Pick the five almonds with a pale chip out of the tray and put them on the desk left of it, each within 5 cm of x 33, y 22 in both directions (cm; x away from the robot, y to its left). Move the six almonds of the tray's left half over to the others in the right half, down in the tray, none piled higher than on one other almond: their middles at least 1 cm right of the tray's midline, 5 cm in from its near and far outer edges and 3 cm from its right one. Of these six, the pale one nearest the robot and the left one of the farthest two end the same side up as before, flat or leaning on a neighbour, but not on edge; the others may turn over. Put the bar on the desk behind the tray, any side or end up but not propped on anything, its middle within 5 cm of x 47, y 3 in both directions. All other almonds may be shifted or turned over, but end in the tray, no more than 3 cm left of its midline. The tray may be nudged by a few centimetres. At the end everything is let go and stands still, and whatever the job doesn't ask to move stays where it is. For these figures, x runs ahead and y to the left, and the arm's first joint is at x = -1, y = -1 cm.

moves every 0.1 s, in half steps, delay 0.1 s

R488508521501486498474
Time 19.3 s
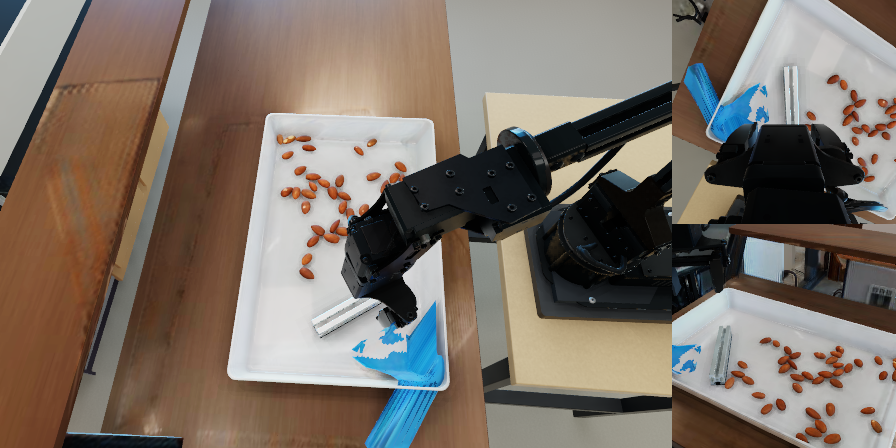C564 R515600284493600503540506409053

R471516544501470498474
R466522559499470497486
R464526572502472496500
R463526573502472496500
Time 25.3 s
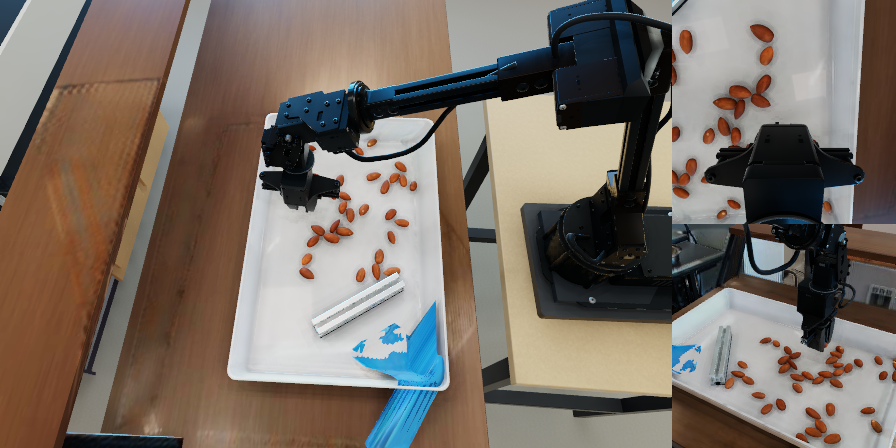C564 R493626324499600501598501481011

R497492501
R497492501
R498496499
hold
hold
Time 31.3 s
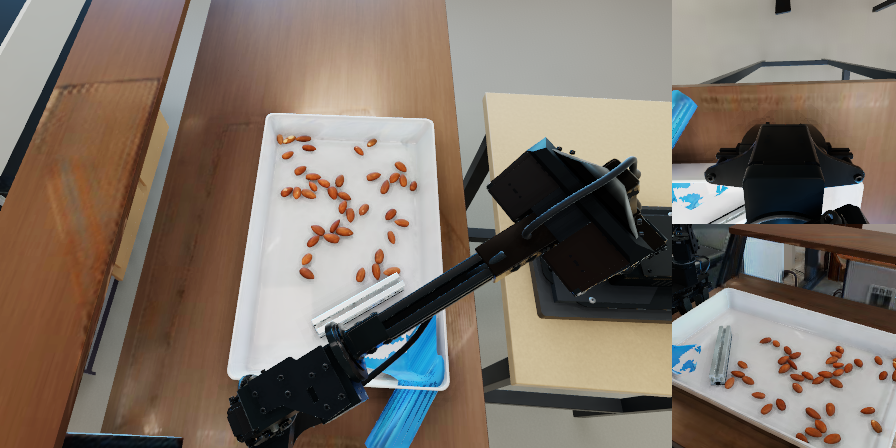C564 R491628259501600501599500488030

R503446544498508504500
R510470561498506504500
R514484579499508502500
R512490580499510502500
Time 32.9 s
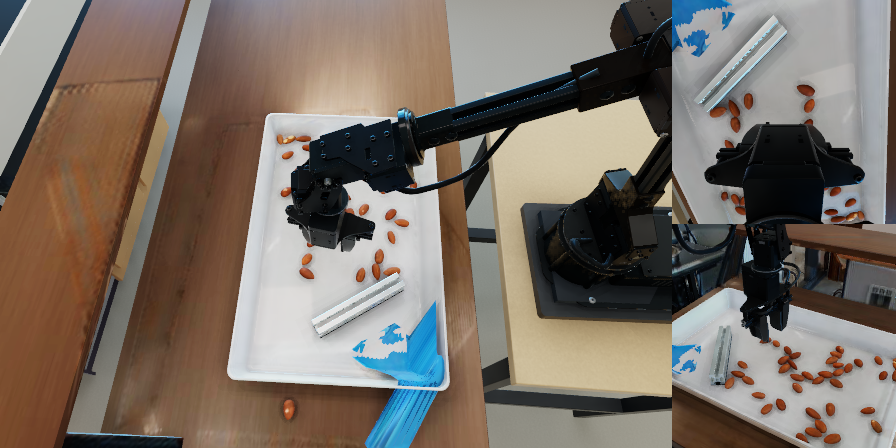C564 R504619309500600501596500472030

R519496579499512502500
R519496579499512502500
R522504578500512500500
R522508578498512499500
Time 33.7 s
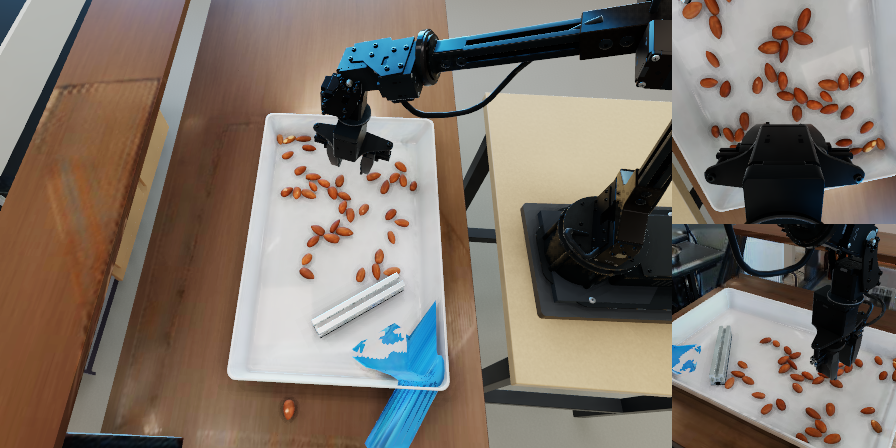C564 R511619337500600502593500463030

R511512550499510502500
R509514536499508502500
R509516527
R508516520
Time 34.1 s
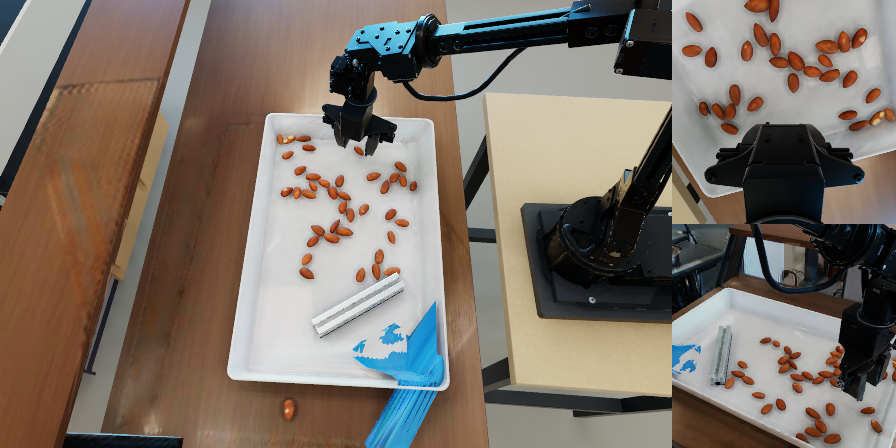C564 R513622345500600502591501459030

R505512516498504499500
R504512511
R504516506498504499500
R503516504499504502500
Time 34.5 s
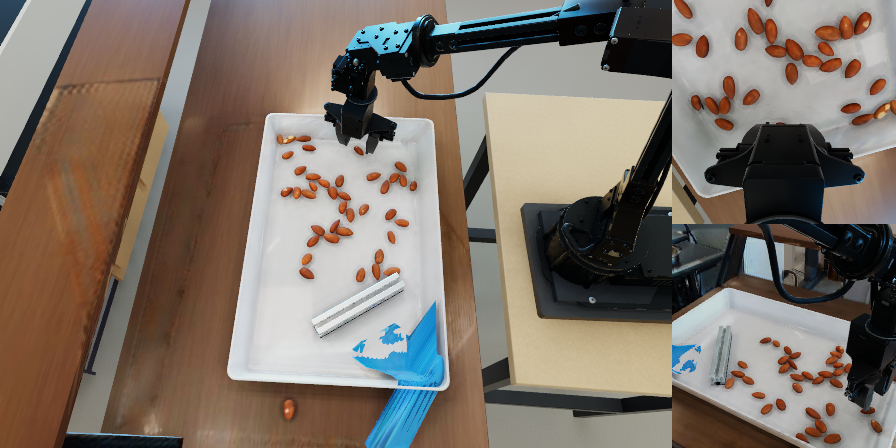C564 R513625348500600502591500458030

R502516505
R504514504498506499500
R504508504
R503504504
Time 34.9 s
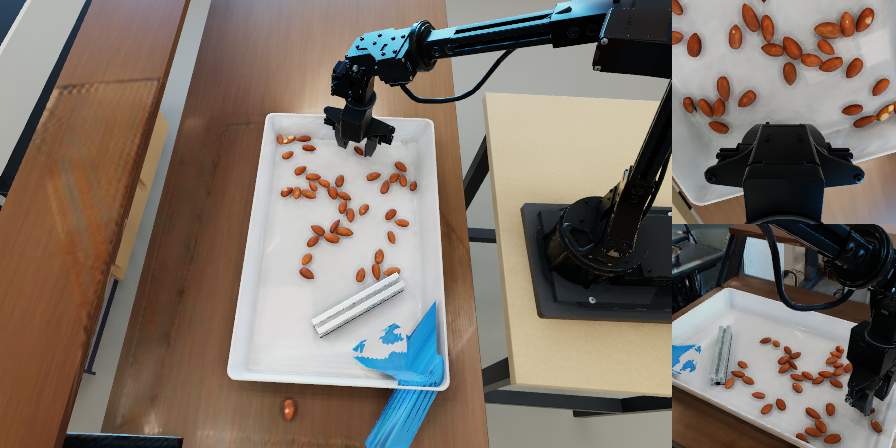C564 R513627348500600502591501458030

R503502504
R503502504
R503502504
hold
hold
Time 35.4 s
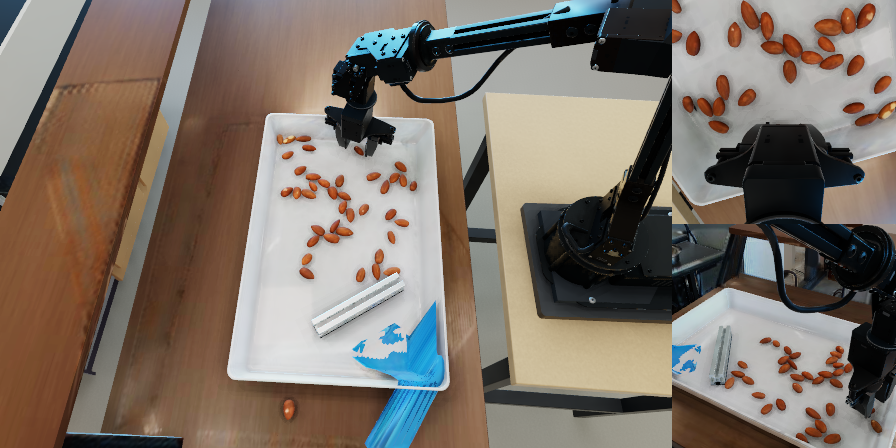C564 R513627349500600502590501457030

hold
hold
R499506497
R500512496
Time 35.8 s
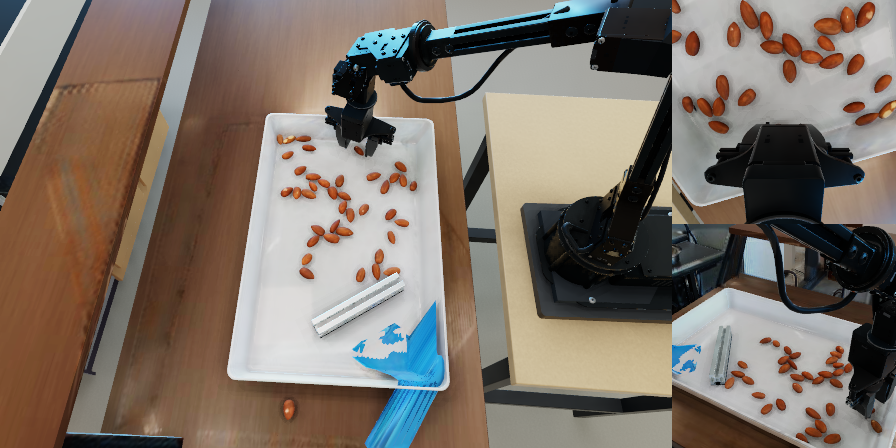C564 R513628349500600502590501457030

R500516496
R500516496498498499500
R498514495
R498512495
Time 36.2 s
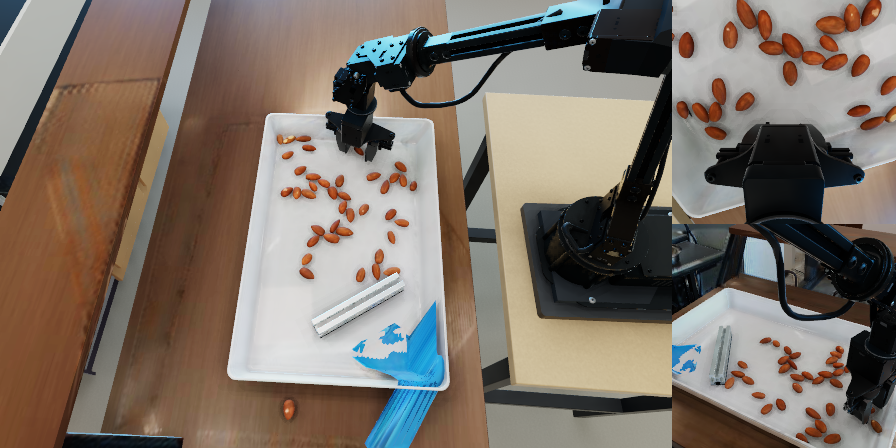C564 R514630348500600501590501456030

R500506496
R497502496
hold
hold
R499500497500496500476
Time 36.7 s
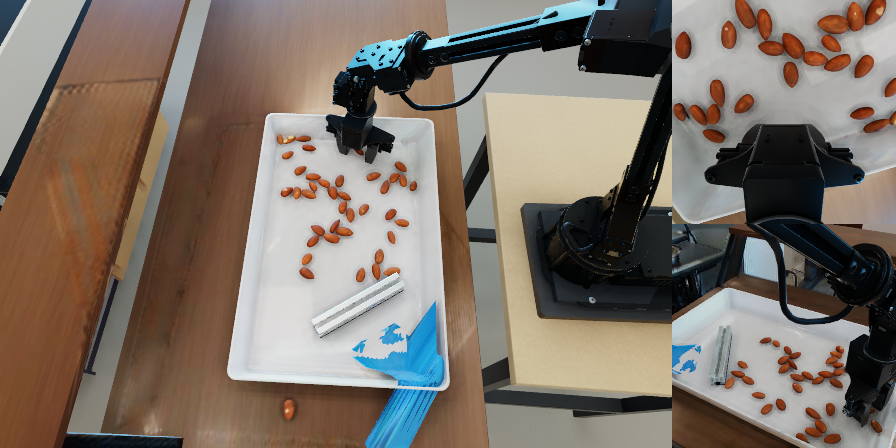C564 R514632348500600501590500456030

R499500497500496500476
R501500498500498500489
R501500498500498500491
R500500500500500500491
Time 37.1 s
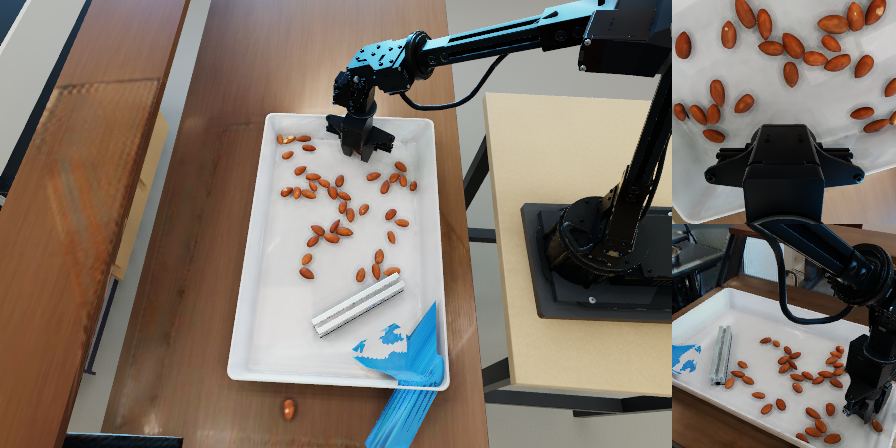C564 R514632348500600501590501456017

R500500500500500500491
R497482501502498501490
R494462504503500504490
R494454504
R496452504
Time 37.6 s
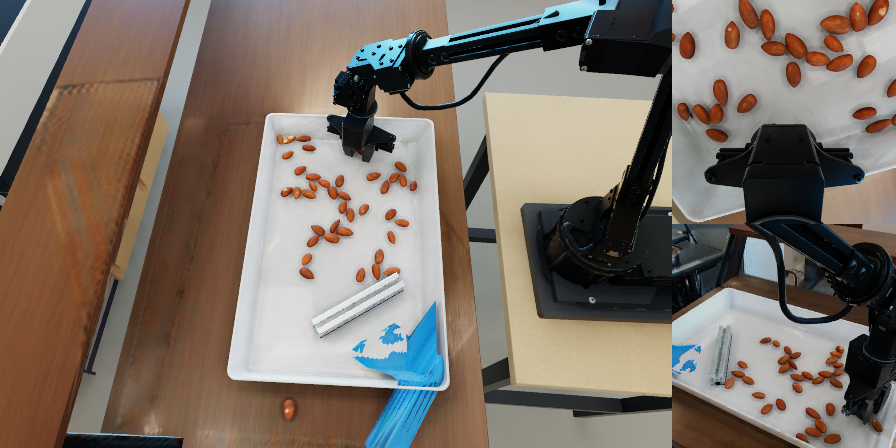C564 R514630348501600501590499456017

R494466504
R495482502
R495488502
R496488503
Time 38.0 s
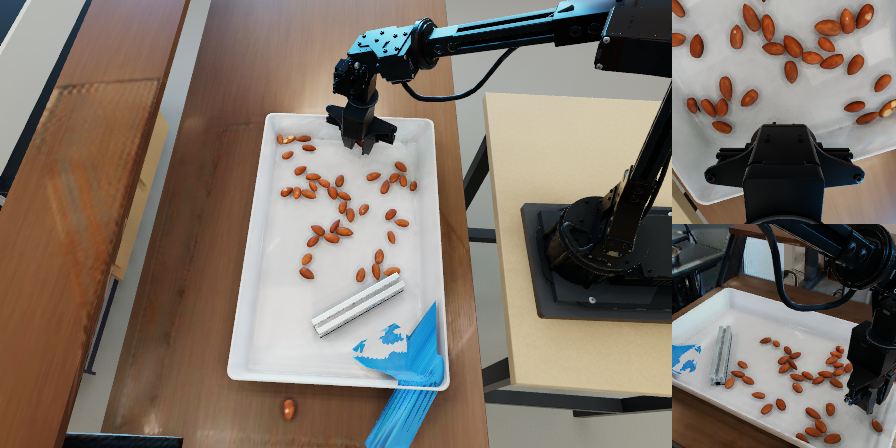C564 R514627348500600501590500456017

R496488503
R497492501
R499496502
hold
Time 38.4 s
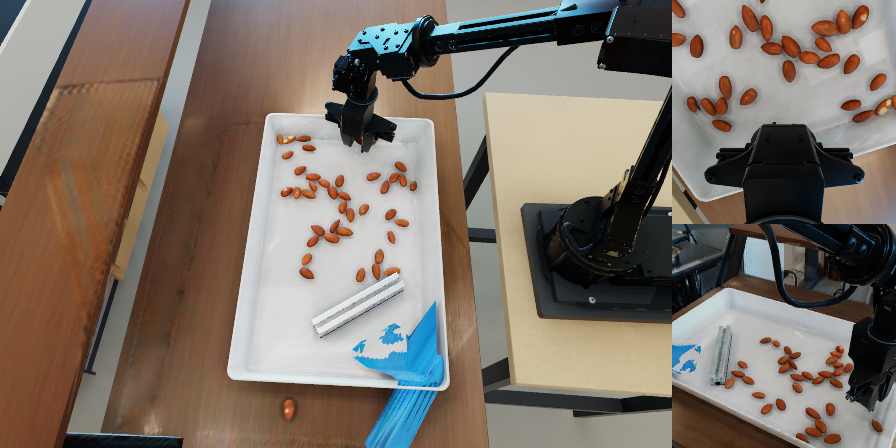C564 R514625348500600501590501456017

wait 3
R500482487500496500490
R498464472
R496466449502492501490
R496478431500490500490
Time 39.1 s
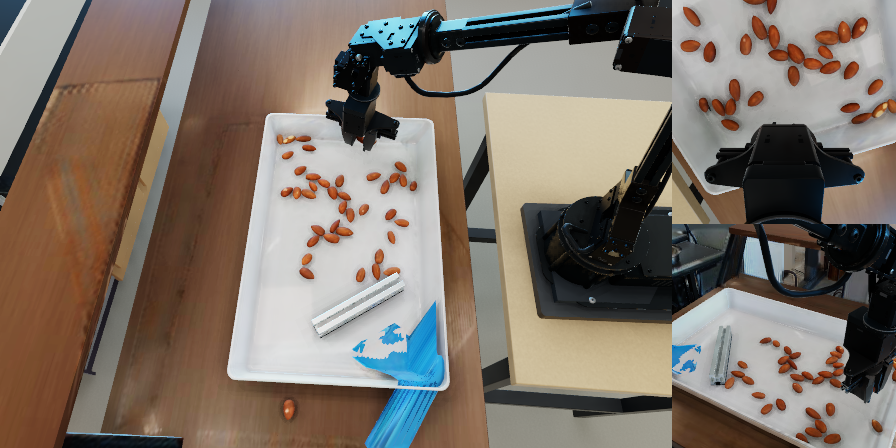C564 R513621345499600501590501457016

R496486422498490499490
R496494422499490497490
R496496422501490498490
R497500420501490498490
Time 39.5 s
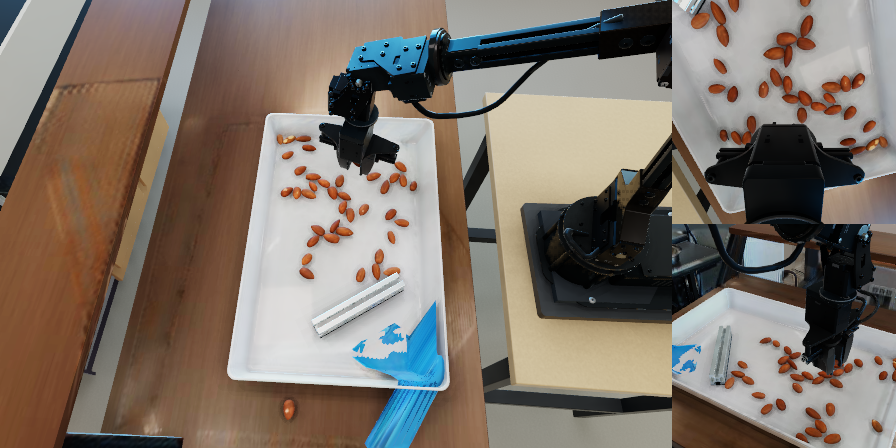C564 R512618332499600501592502461016

R495500420500488500490
R494500421501488503490
R494502421502488501490
R496504422501488498490
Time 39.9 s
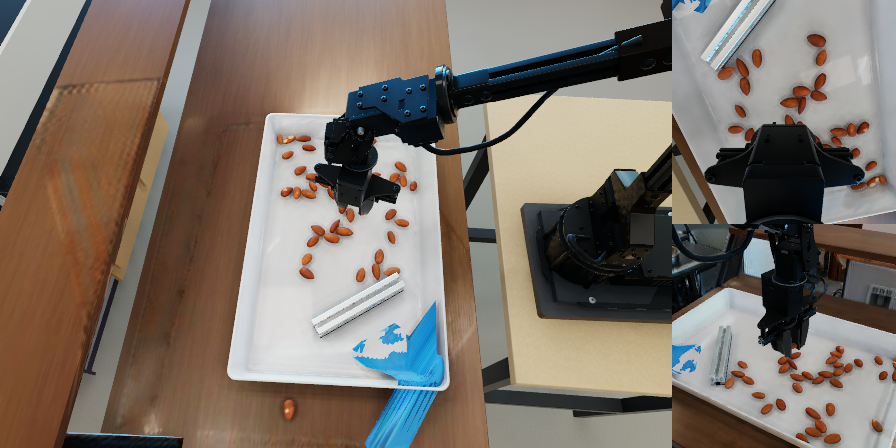C564 R511617317499600501594501466016

R496508422499488497490
R496512422500488496490
R496510422502490496490
R494506421501490498490
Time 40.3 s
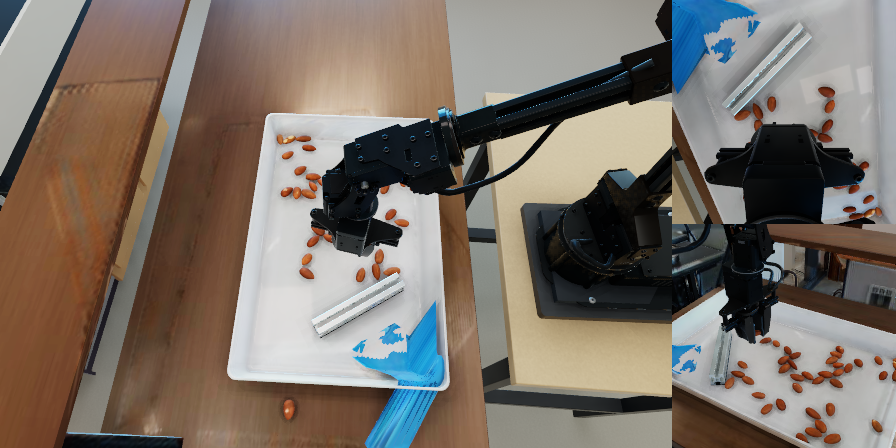C564 R510617302498600500596502470016

R496506422501488498490
R496508422501488498490
R499508421502488496490
R499508421504488497490
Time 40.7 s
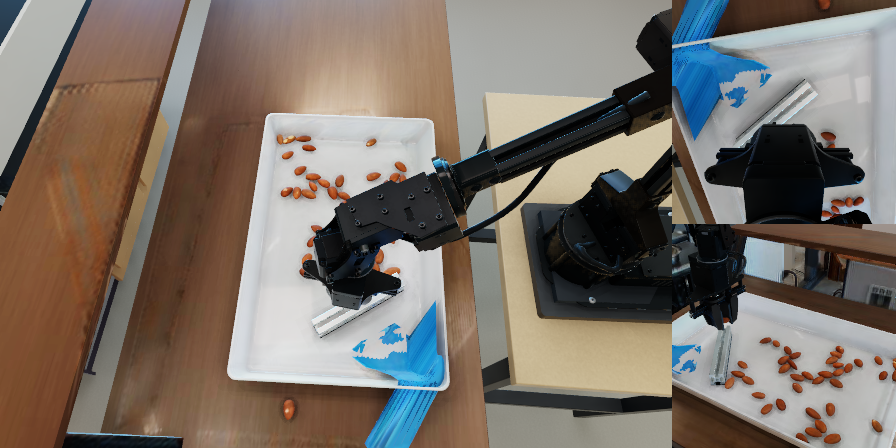C564 R508616288498600500597502475016

R499508421503490499490
R498510423503490499490
R500510424501488498490
R497510425501488498490
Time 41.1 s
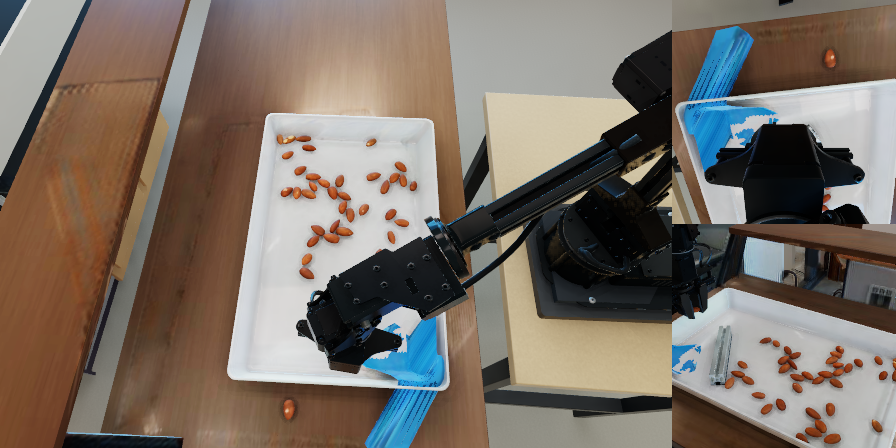C564 R507616273498600499598502480016

R499524430504490497490
R498534436503490499490
R501528462503494499490
R504534484503494499490
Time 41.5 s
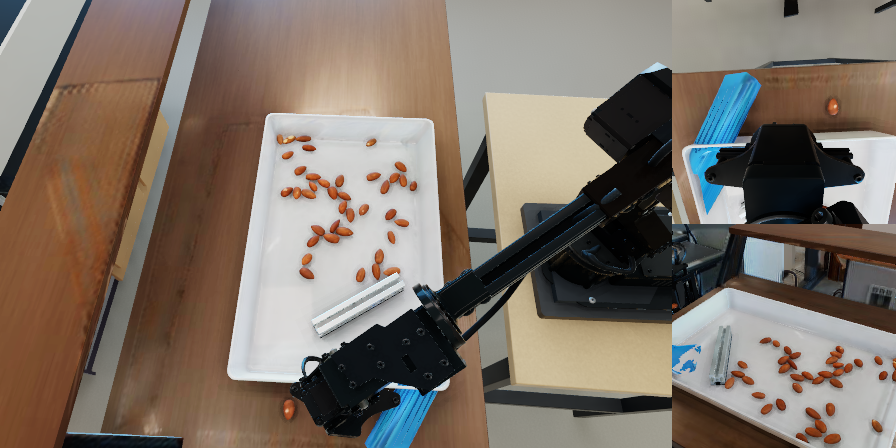C564 R507619261499600500599501486016

R504542496503494499490
R504544497504496497490
R508538497504496496490
R505532498
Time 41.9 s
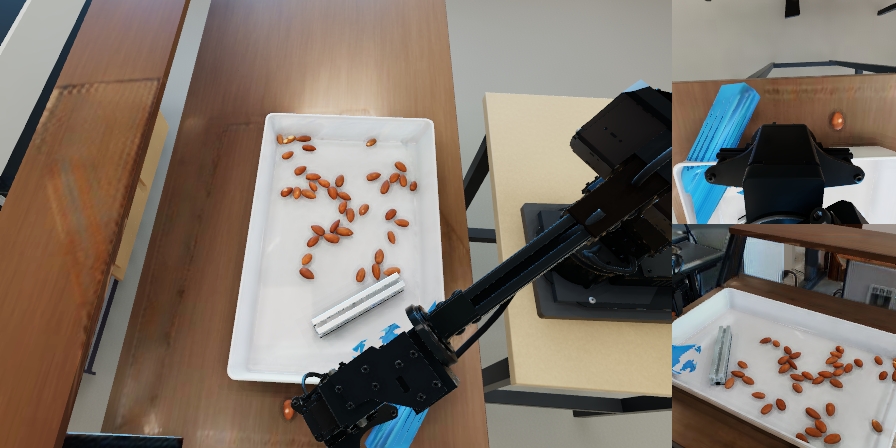C564 R506624259499600500599501487016

R506530501
R505528503
R504526502
R504526502
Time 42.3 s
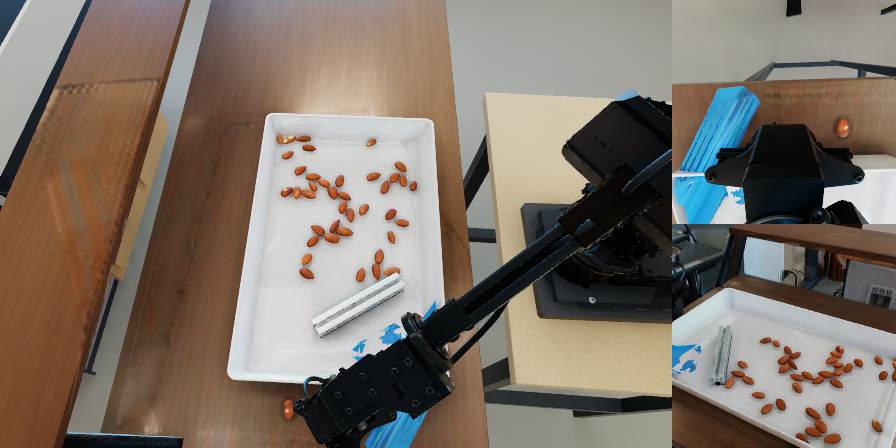C564 R506628259499600500599501487016

R504526502
R505522503
R505516503
R504512502
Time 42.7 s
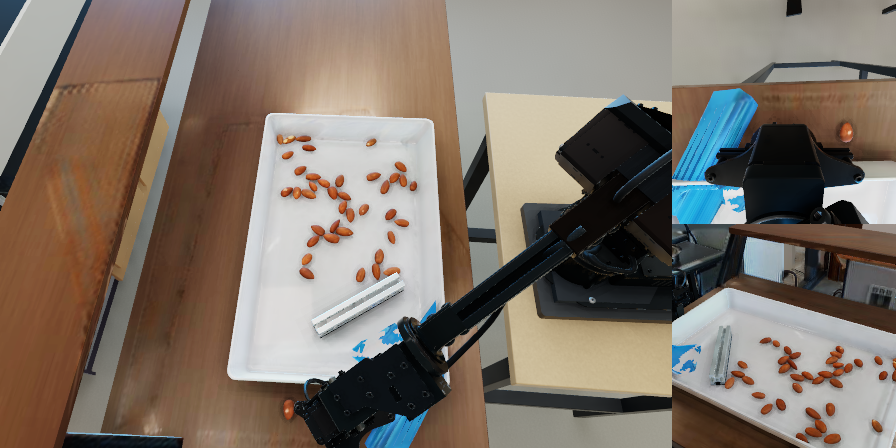C564 R506630259499600500599501487016

R504512502
R504512502
R503508499
R502504501
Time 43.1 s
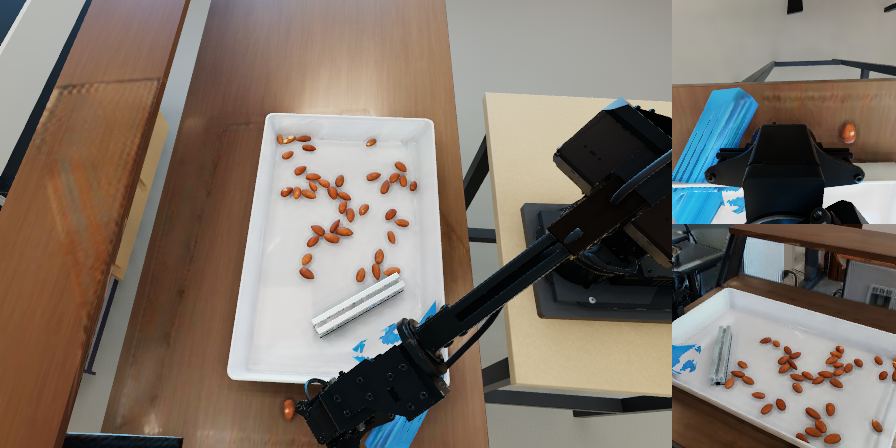C564 R507631259500600501599500488016

hold
hold
hold
R500500500500500500514
R500500500499500502514
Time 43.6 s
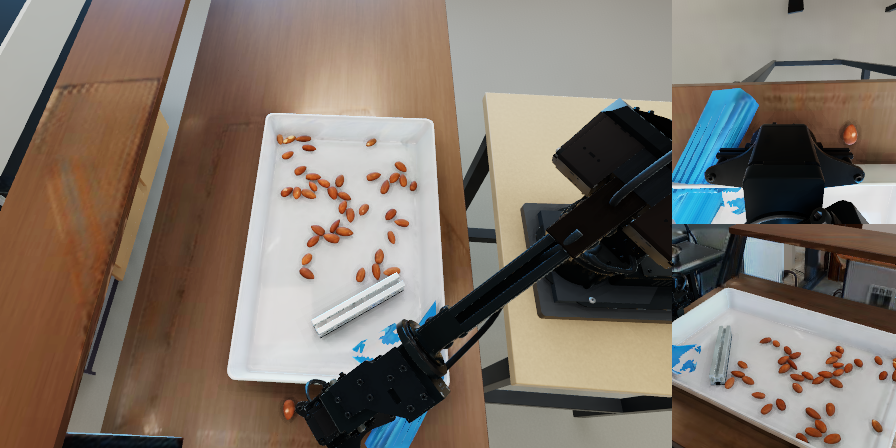C564 R507632259500600501599500488018

R500500500500500500510
hold
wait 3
R498468499497500501500
R495436497496500503500
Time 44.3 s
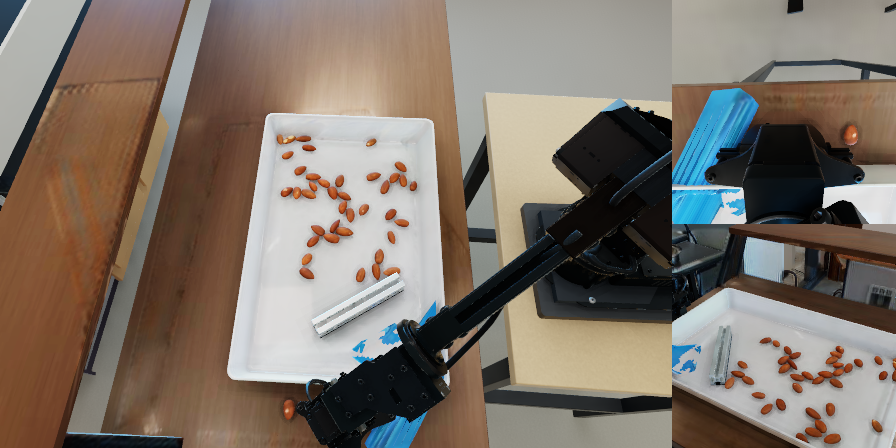C564 R507632259500600502599500488029

R492428507498518504500
R487422518496534507500
R485448544496538503500
R482472563497538501500
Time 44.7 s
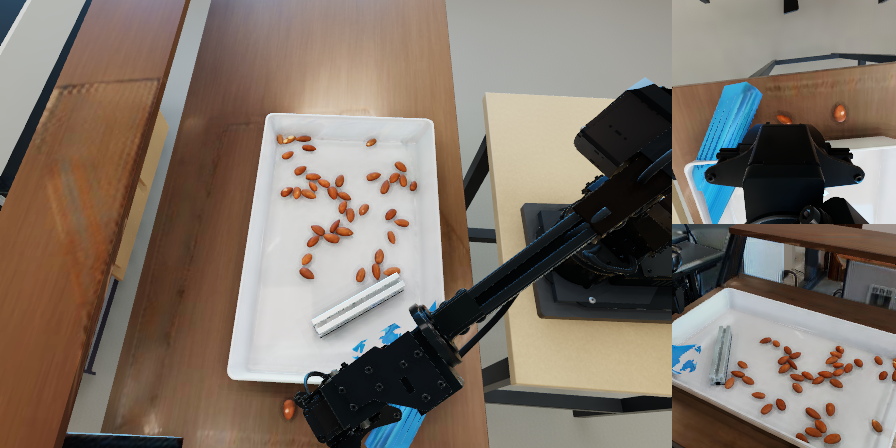C564 R507621260500600501597501478029

R478486576500544500500
R477492578499544502500
R480494577499542502500
R479494579499542502500
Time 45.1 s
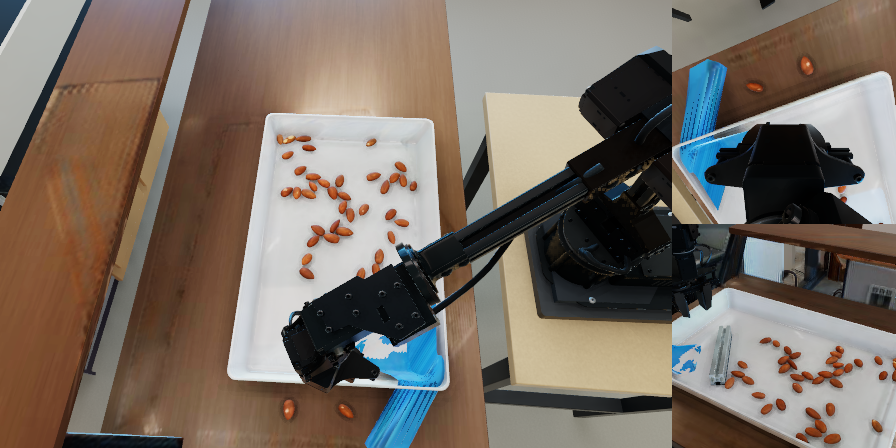C564 R503619273500600502588501452029

R478498581498542499500
R479504579499542497500
R480502581499542497500
R479498579500542500500
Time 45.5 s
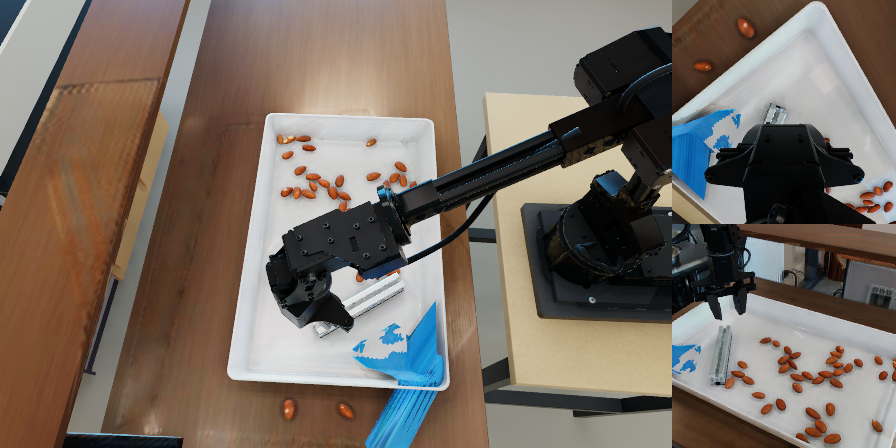C564 R500619287500600502572501431029

R480498577500542500500
R479496579499542502500
R480500580498542499500
R480502581498542499500
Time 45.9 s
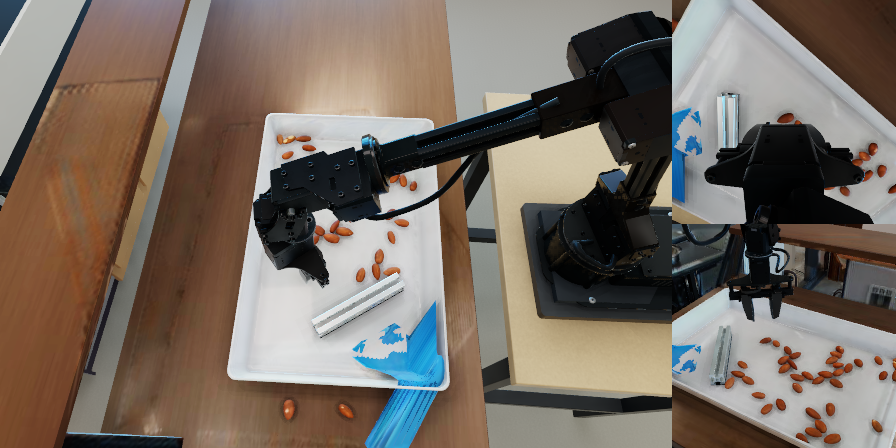C564 R496618300500600502551502414029

R480504580500542500500
R481504578498542499500
R482506576498542499500
R485512575498542499500
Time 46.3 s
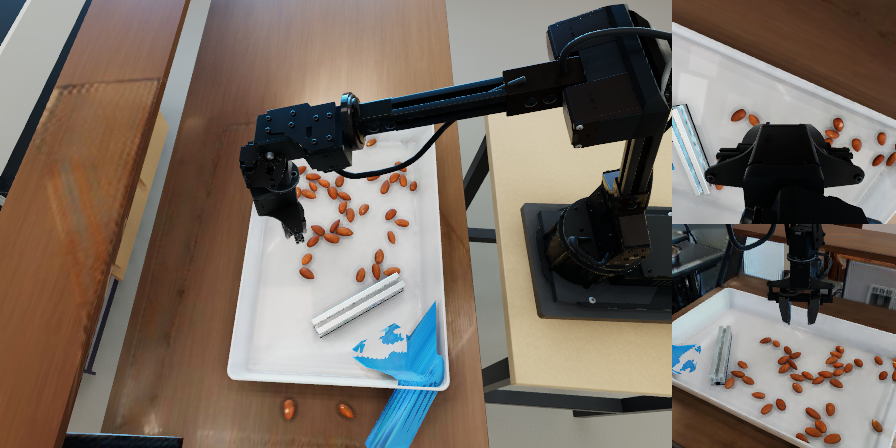C564 R491619314500600502527502404029

R489508548498526499500
R493510541498524499500
R491512540499526502500
R492514538497524501500
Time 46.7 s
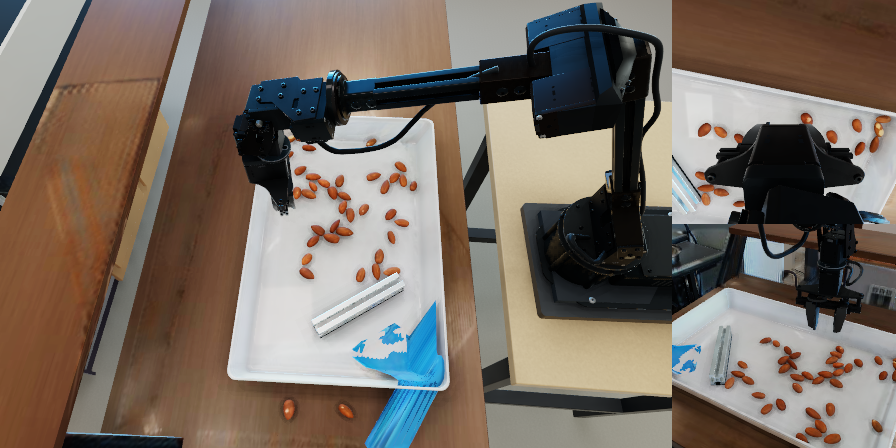C564 R489621323501600502508502400029

R493510532498518499500
R495512520499514502500
R499516511499512502500
R500516509498510499500
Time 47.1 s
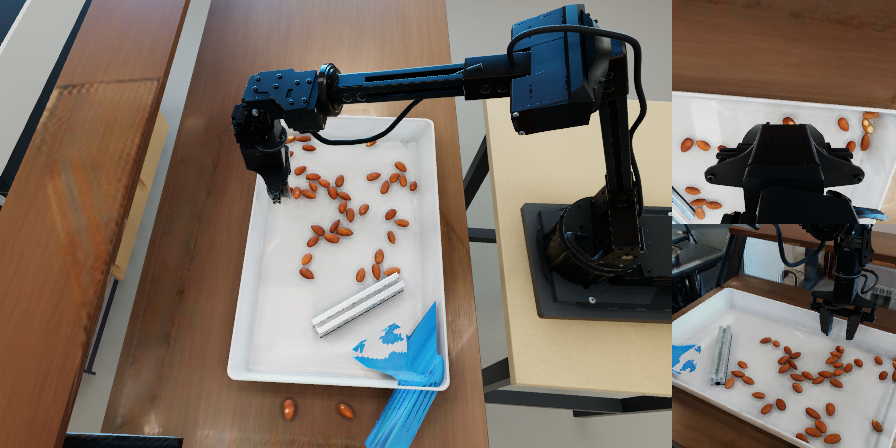C564 R488623327501600502499502400029

R500518509498510499500
R500516509497510501500
R500514509497510501500
R503518508498510499500
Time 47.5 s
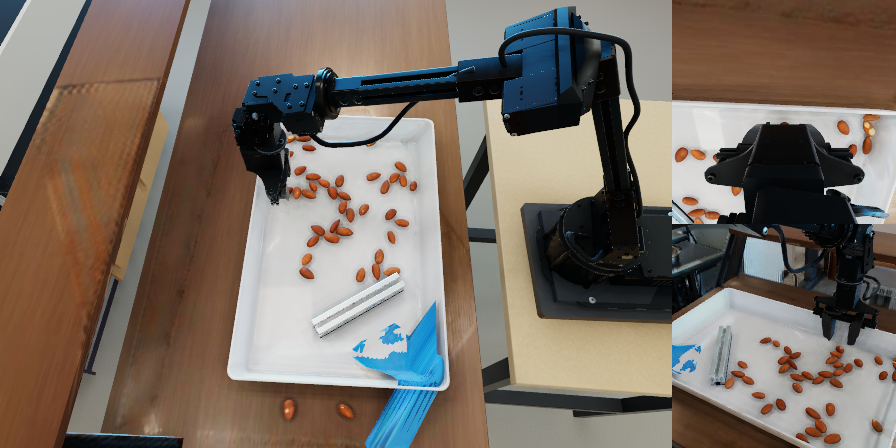C564 R487625328501600502494502400029

R502512505498508499500
R503504504
R503502504
R503502504
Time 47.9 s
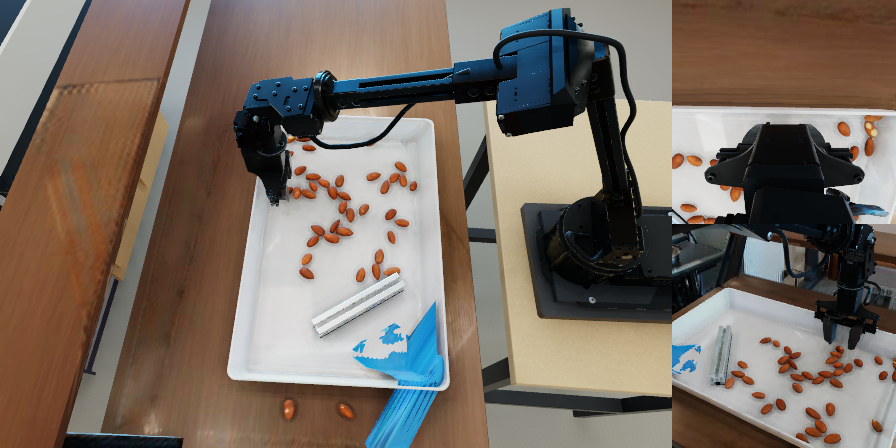C564 R488627329502600502492502400029

R503502504
R500500504
R501500503
hold
hold
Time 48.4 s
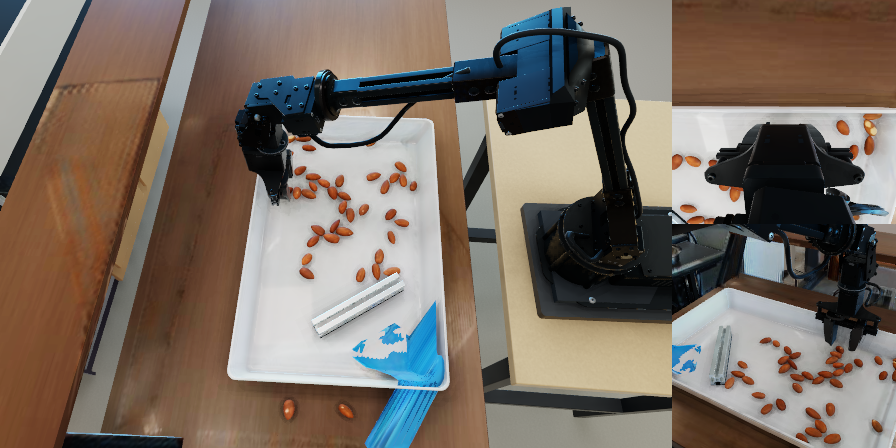C564 R488627329502600501490501400029

hold
R499506502
R500514500
R503516499
R503518499
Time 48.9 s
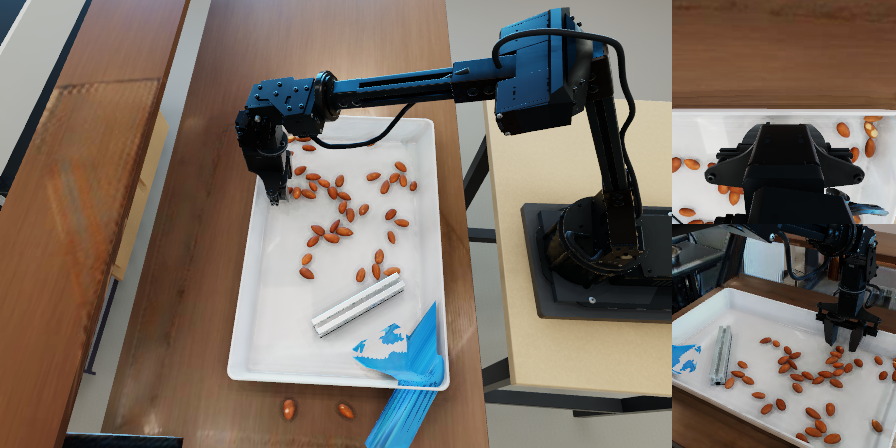C564 R487628329501600501490501400029

R501518498
R500514500
R502510501
R501504498
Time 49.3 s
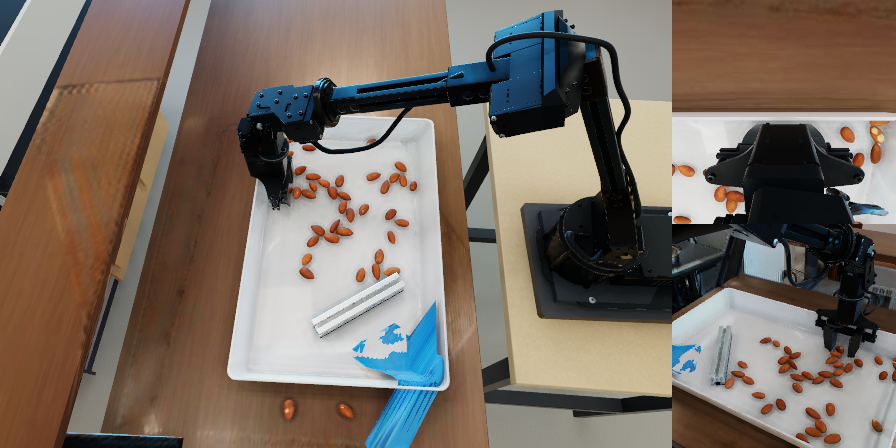C564 R488631329501600501490501401029

hold
hold
R501502498500500500477
R502502501500500500477
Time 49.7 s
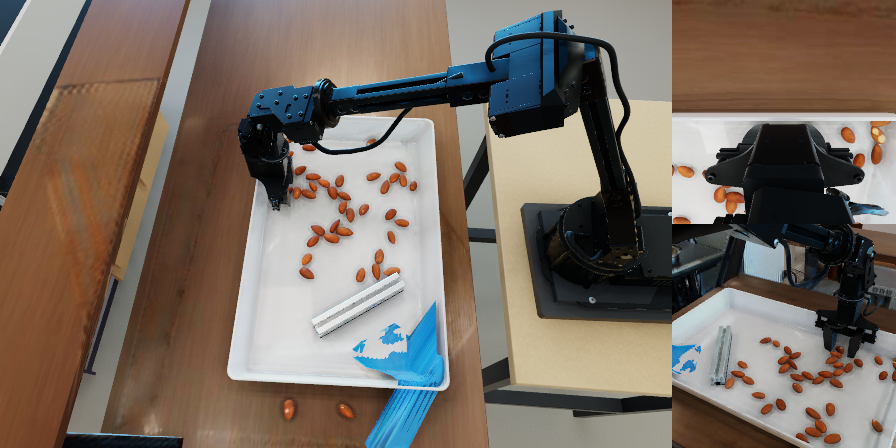C564 R488631329501600501490501401023

R502502501500500500489
R500500500500500500493
R500500500500500500493
R500502500500500500493
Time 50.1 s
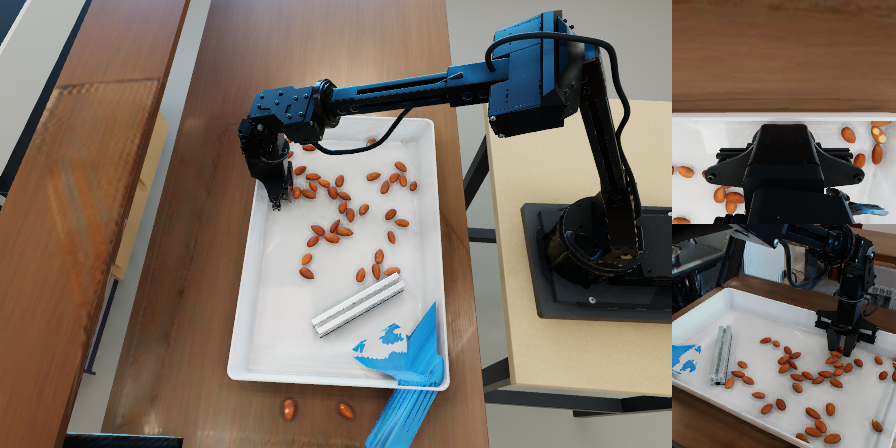C564 R488632329501600501490501401015

R497478501
R495458502503500504490
R495452502
R495452502
R495464502
R495480502
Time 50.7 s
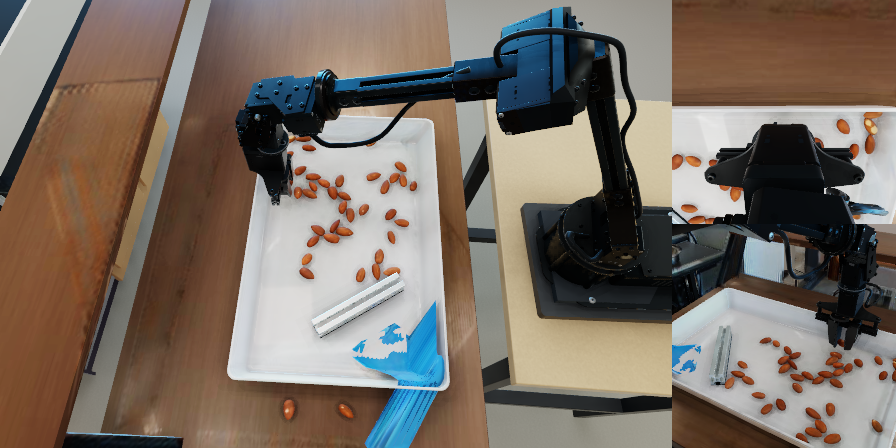C564 R488627329502600501490501401015

R497490501
R497488501
R497490501
R497490501
R497492501
R498494499
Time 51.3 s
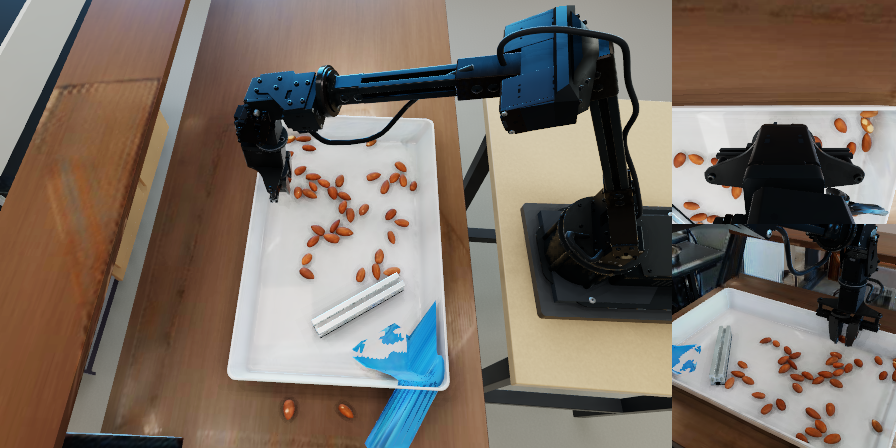C564 R488626329501600501490501401015

hold
hold
hold
R503484481498506499490
R505468462498510499490
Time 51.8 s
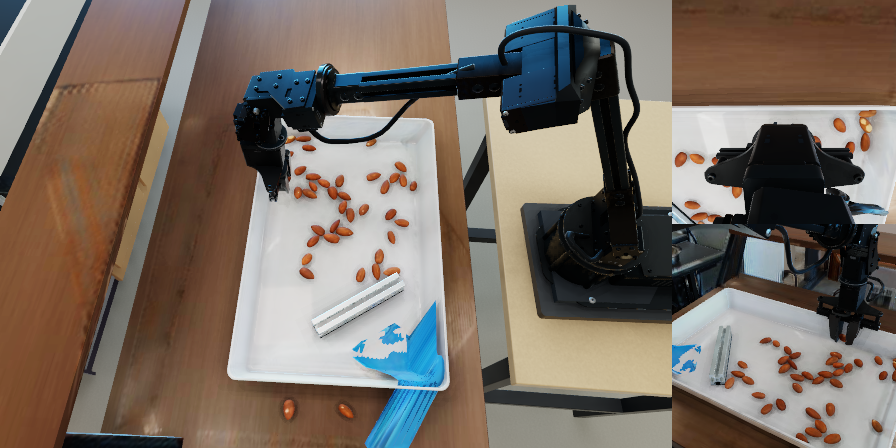C564 R488625329501600501488501401015

R507468445500512500490
R509476428500512500490
R511486420500510500490
R509492419499510502490
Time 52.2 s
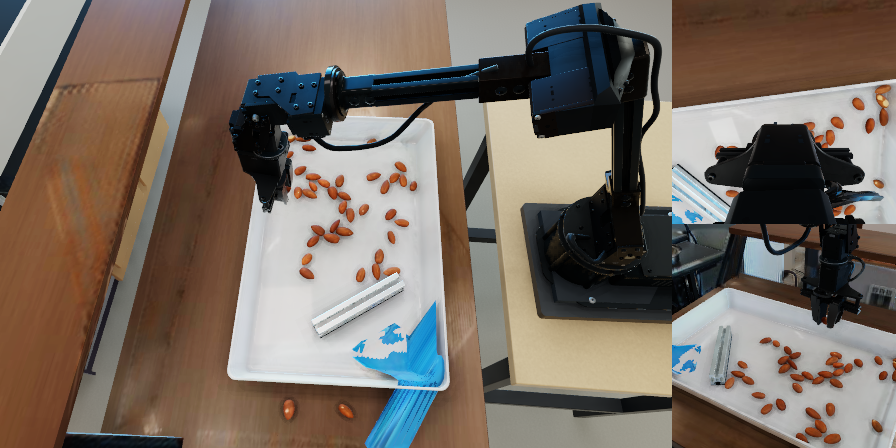C564 R489618319500600501475501403015

R510496422499510502490
R512498421500510500490
R512500421500510500490
R511502420500510500490
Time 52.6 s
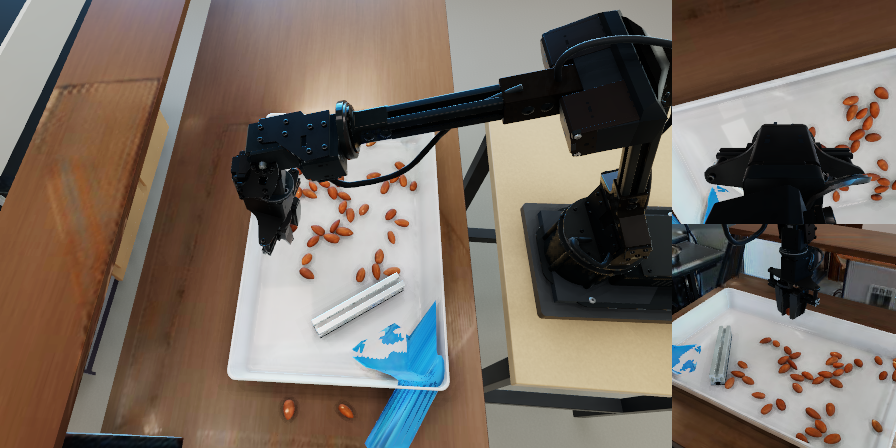C564 R491617305501600500464501407015

R511502420500510500490
R512504421500508500490
R514510422501510498490
R515514420500510496490
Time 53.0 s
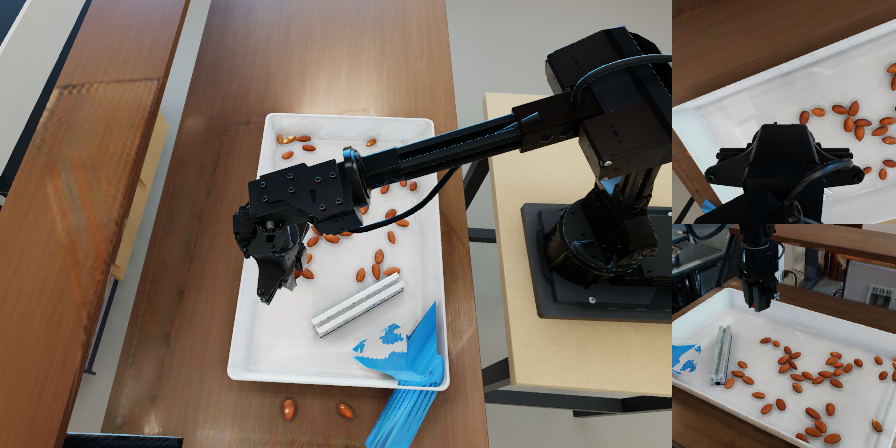C564 R493617290501600500453500411015

R513512419502510496490
R512508421501510498490
R511508420500508500490
R511508423501510498490
